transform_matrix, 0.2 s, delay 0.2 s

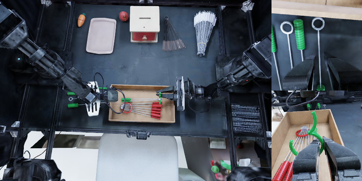R -136 -71 97, 0 100 -9, 100 -1 -2, 3. L -176 226 26, 0 2 -100, -99 -13 -1, 13. Camera -312 20 831, 25 2 -97, 4 -100 -1
right matrix: 0.017 1.000 0.004 -0.136 0.085 -0.006 0.996 -0.071 0.996 -0.017 -0.085 0.097; gripper: 0.003
left matrix: 0.131 -0.991 0.004 -0.176 -0.991 -0.131 0.016 0.226 -0.016 -0.006 -1.000 0.026; gripper: 0.013

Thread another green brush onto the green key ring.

right matrix: 0.017 1.000 0.003 -0.136 0.087 -0.005 0.996 -0.071 0.996 -0.016 -0.087 0.097; gripper: 0.000
left matrix: 0.141 -0.990 0.002 -0.176 -0.990 -0.141 0.015 0.226 -0.014 -0.004 -1.000 0.012; gripper: 0.014
